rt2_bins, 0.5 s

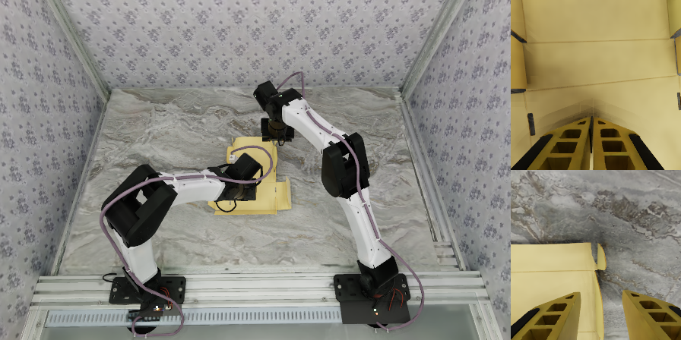R 465 -62 68, 27 -2 -96, -2 -100 1, 37. L 298 40 15, 41 -21 -89, -12 -98 18, 0. Camera -186 15 942, 52 -1 -86, -1 -100 0

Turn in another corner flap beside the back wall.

0 132 128 126 128 127 128 152 128 128 128 128 128 128 255
